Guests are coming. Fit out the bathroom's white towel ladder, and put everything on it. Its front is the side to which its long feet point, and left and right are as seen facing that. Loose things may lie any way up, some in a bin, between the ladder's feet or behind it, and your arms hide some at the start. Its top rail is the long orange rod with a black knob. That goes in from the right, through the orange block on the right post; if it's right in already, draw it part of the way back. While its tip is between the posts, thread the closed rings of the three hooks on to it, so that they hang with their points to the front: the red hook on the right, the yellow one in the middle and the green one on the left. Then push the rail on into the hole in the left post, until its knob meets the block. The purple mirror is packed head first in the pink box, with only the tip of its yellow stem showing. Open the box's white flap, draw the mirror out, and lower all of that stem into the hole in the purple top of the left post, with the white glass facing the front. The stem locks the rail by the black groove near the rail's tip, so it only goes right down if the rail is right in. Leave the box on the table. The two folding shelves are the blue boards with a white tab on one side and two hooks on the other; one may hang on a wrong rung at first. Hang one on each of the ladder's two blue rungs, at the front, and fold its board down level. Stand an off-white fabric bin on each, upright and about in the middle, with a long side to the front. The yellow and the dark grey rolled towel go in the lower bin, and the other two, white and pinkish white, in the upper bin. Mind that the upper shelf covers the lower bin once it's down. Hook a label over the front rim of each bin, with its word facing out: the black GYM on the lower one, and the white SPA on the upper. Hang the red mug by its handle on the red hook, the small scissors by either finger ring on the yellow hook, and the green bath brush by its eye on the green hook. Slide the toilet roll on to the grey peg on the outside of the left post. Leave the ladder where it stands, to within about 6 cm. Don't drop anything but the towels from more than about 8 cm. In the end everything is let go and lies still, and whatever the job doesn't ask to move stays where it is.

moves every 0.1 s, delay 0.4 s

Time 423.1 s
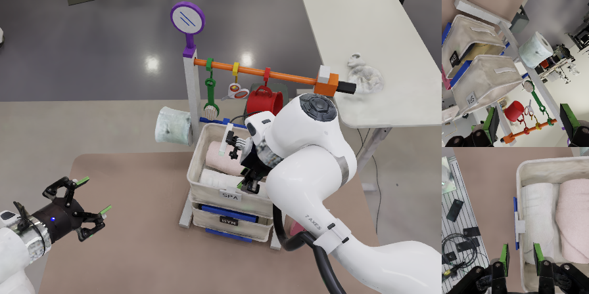C557 R513699348467594508523500597038e599677250 L425693338543550575438456565083e367708184

done
